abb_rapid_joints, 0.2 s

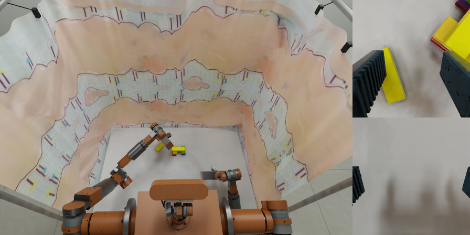R joints 104 -90 -103 -125 -2 116 11, 326 -224 87, 38 0 -93, 0 -100 0, 87. L joints -125 -101 137 -78 -20 94 2, 551 54 78, 16 -21 -96, -81 -59 0, 48. Camera -118 19 1336, 57 -2 -82, -2 -100 1
T_ROB_R: MoveAbsJ [103.6,-90.4,-102.5,-124.8,-2.2,116.4,11.5], vmax, fine, tool0;
T_ROB_R: g_MoveTo 87.1;
T_ROB_L: MoveAbsJ [-125.0,-100.7,136.9,-78.5,-19.7,93.9,2.3], vmax, fine, tool0;
T_ROB_L: g_MoveTo 47.5;

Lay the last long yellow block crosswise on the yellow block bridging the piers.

T_ROB_R: g_MoveTo 87.9;
T_ROB_L: MoveAbsJ [-122.9,-99.9,134.5,-80.6,-14.6,95.0,-7.9], vmax, fine, tool0;
T_ROB_L: g_MoveTo 47.6;
